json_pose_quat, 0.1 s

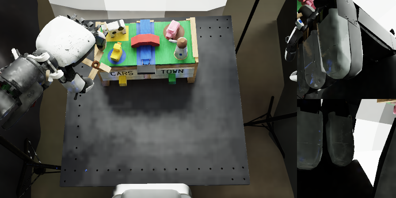R 459 -307 156, -10 68 -73, -99 -9 6, 30, tips 39 100 68, 41 44 74, 22 74 4, 36 74 -10, 49 73 -28. L 455 138 200, 4 -48 -88, 91 -34 22, 64, tips 23 -115 86, 21 -25 89, 23 -73 23, 39 -70 12, 57 -68 2. Camera 129 -10 839, 35 4 -94, 0 -100 -5
{"right": {"position": [0.459, -0.307, 0.156], "rotation": [0.229, -0.679, 0.634, 0.290], "gripper": 0.030, "thumb": [0.039, 0.100, 0.068], "index": [0.041, 0.044, 0.074], "middle": [0.022, 0.074, 0.004], "ring": [0.036, 0.074, -0.010], "little": [0.049, 0.073, -0.028]}, "left": {"position": [0.455, 0.138, 0.200], "rotation": [0.217, 0.810, 0.532, -0.121], "gripper": 0.064, "thumb": [0.023, -0.115, 0.086], "index": [0.021, -0.025, 0.089], "middle": [0.023, -0.073, 0.023], "ring": [0.039, -0.070, 0.012], "little": [0.057, -0.068, 0.002]}}

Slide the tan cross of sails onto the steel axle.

{"right": {"rotation": [0.228, -0.679, 0.634, 0.290], "gripper": 0.037, "index": [0.041, 0.045, 0.073], "ring": [0.036, 0.074, -0.011]}, "left": {"position": [0.465, 0.102, 0.206], "rotation": [0.147, 0.832, 0.533, -0.052], "gripper": 0.021}}
